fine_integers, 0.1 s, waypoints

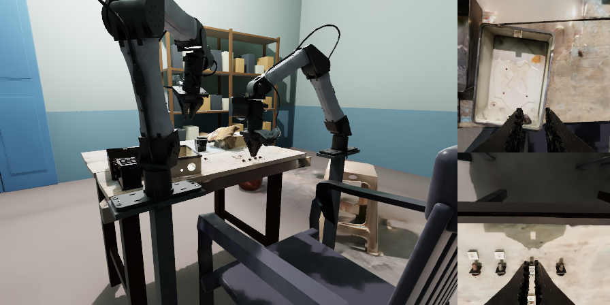R 141 -28 33, 3 2 -100, -2 100 2, 8. L 203 215 185, 36 -1 -93, -6 -100 -1, 22. Camera -519 575 245, 78 -58 -23, -59 -81 0
14117,-2837,3254,-329,31153,270,761,20302,21510,18501,-30845,969,-5793,2174

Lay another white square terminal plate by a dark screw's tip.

14155,-2962,1553,-158,31302,59,0,20353,21516,18530,-30870,1079,-5749,2088
